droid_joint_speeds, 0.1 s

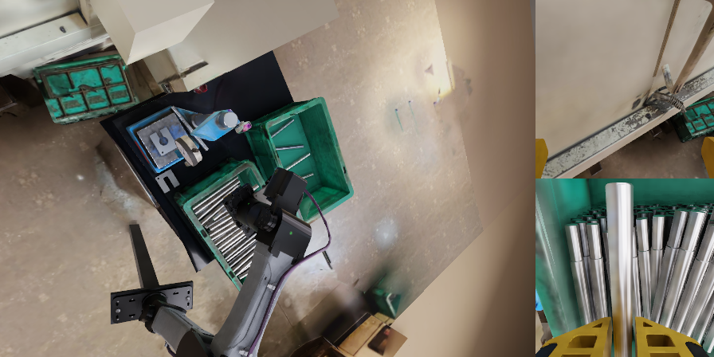R joints -28 105 99 -85 0 29, 297 -465 167, -1 1 -100, -83 -55 0, 10. L joints 19 52 64 -47 15 10, 274 361 302, 84 2 -55, 2 -100 -1, 93. Camera 447 -201 852, -12 -45 -88, 5 -89 45

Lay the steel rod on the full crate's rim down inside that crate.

[0.02, -0.08, -0.36, 0.29, 0.00, 0.03, 1.00, 0.00, 0.00, 0.00, 0.00, 0.00, 0.00, 0.00]
